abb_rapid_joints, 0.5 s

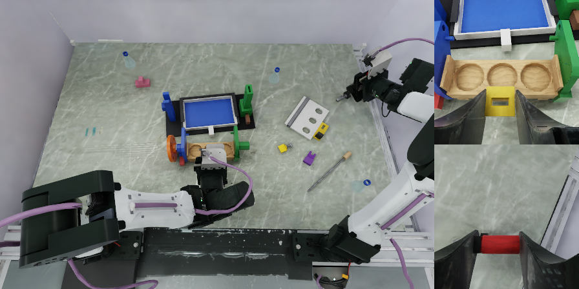R joints -26 121 74 8 -38 -42, 508 -461 62, 83 28 -49, 43 -87 24, 44. L joints -74 105 45 6 -69 -51, 239 21 64, 96 6 -28, 6 -100 -1, 30. Camera 1 -1 720, 39 1 -92, 1 -100 0
T_ROB_R: MoveAbsJ [-25.6,121.3,74.1,8.4,-37.6,-42.1], vmax, fine, tool0;
T_ROB_R: g_MoveTo 44.5;
T_ROB_L: MoveAbsJ [-74.1,104.7,44.8,6.1,-69.4,-51.0], vmax, fine, tool0;
T_ROB_L: g_MoveTo 30.2;

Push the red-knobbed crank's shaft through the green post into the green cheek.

T_ROB_R: MoveAbsJ [-18.6,108.8,72.7,-1.2,-27.8,-32.9], vmax, fine, tool0;
T_ROB_R: g_MoveTo 0.0;
T_ROB_L: MoveAbsJ [-70.8,91.3,58.0,-12.2,-68.0,-44.5], vmax, fine, tool0;
T_ROB_L: g_MoveTo 0.0;
